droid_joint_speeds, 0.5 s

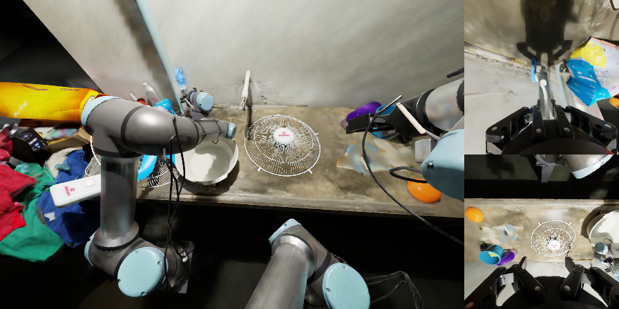R joints 46 -127 111 -94 -70 -41, 369 -322 420, 47 2 -88, 0 100 2, 88. L joints 72 -45 90 -183 -42 -29, 840 344 151, 70 55 -45, -58 81 7, 25. Camera 71 -1 772, 51 8 -86, 7 -100 -5

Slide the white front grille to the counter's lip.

[0.00, 0.00, 0.00, 0.00, 0.00, 0.00, 0.00, -0.22, -0.44, 0.31, 0.32, 0.15, -0.25, 0.22]
